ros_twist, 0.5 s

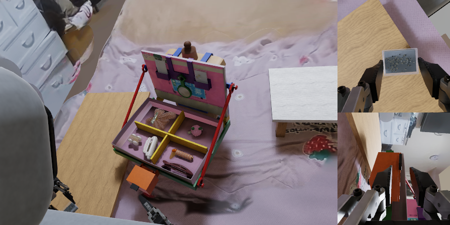R 260 98 144, 64 77 2, -6 3 100, 26. L 220 363 111, -13 -23 -97, -87 50 0, 44. Camera 1 -193 860, 61 29 -74, 19 -96 -22

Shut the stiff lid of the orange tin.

right_twist: {linear: {x: 0.044, y: 0.046, z: 0.003}, angular: {x: 0.02, y: 0.00, z: 0.00}}
right_gripper: {position: 0.026}
left_twist: {linear: {x: 0.000, y: 0.000, z: 0.000}, angular: {x: 0.00, y: 0.00, z: 0.00}}
left_gripper: {position: 0.000}
